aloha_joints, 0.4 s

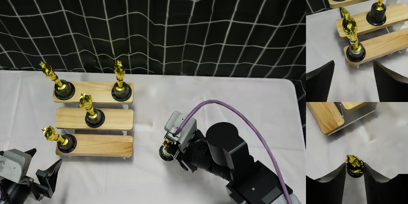R joints 33 47 20 -6 -20 -12, 193 -44 107, 48 71 -52, 83 -56 -1, 28. L joints 67 43 28 -75 72 91, 169 243 145, 87 -38 -32, -40 -92 -1, 63. Camera 51 5 815, 34 -1 -94, -4 -100 0
[1.167, 0.752, 0.495, -1.315, 1.249, 1.580, 0.73, 0.579, 0.816, 0.346, -0.110, -0.342, -0.204, 0.32]

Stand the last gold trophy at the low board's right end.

[1.167, 0.752, 0.495, -1.315, 1.249, 1.580, 0.74, 0.650, 0.816, 0.470, -0.227, -0.286, -0.168, 0.00]
